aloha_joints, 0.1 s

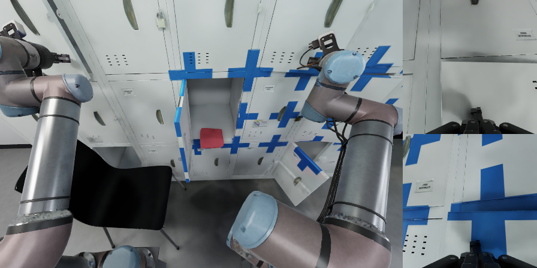R joints 56 -98 85 -149 -85 -4, 594 -506 698, 84 -45 -31, 45 89 -5, 0. L joints 98 -93 70 -131 -87 9, 593 527 735, 89 17 -42, -12 98 14, 0. Camera -51 -15 982, 68 1 -73, -1 -100 -2
[1.704, -1.631, 1.222, -2.292, -1.521, 0.148, 0.00, 0.986, -1.703, 1.479, -2.592, -1.478, -0.075, 0.00]

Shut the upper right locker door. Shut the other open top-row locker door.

[1.694, -1.604, 1.200, -2.300, -1.511, 0.135, 0.00, 0.988, -1.667, 1.464, -2.631, -1.475, -0.083, 0.00]
